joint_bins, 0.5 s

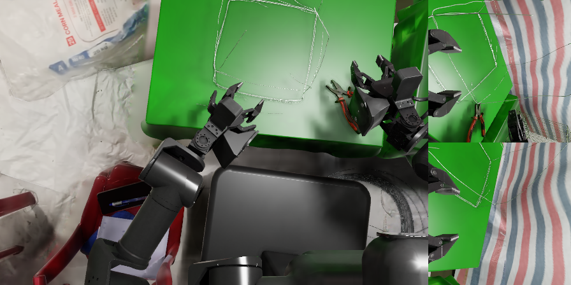R joints 2 -31 25 -121 -44 37 -30, 488 -129 162, 86 21 -46, 22 -98 -3, 60. L joints 23 50 -5 -131 38 31 -11, 404 171 173, 66 -59 -46, -66 -75 1, 60. Camera 228 262 1165, 6 0 -100, 0 -100 0

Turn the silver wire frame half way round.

120 133 128 117 92 162 135 148 109 134 131 182 114 88 69 147
